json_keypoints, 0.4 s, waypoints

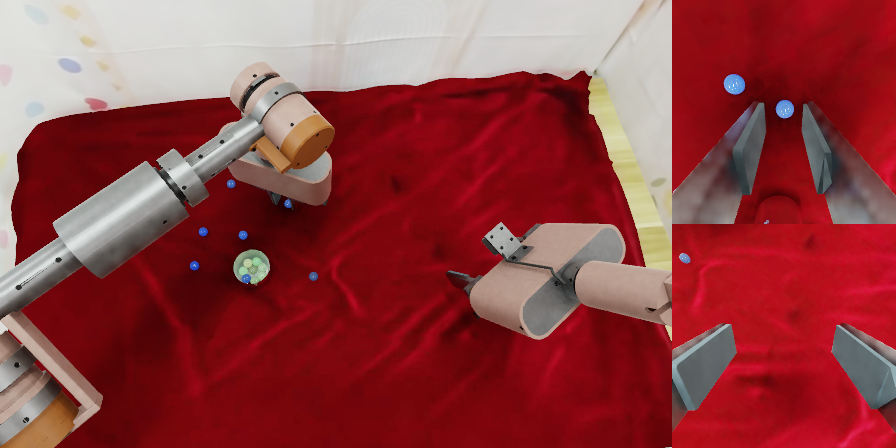R 433 -142 113, 40 30 -87, 61 -79 1, 67. L 571 109 30, 6 -3 -100, -38 -92 0, 24. Camera 258 61 695, 37 -4 -93, -4 -100 2
{"right": {"points": [384.9, -177.6, 216.8, 406.9, -107.6, 112.3, 459.7, -176.7, 113.3]}, "left": {"points": [563.5, 112.5, 149.2, 562.4, 88.9, 29.5, 579.3, 129.8, 29.5]}}

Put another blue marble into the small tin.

{"right": {"points": [385.0, -177.7, 216.7, 406.7, -107.5, 112.3, 459.9, -177.2, 113.3]}, "left": {"points": [565.2, 112.4, 132.5, 564.1, 89.3, 12.9, 580.4, 128.8, 12.7]}}
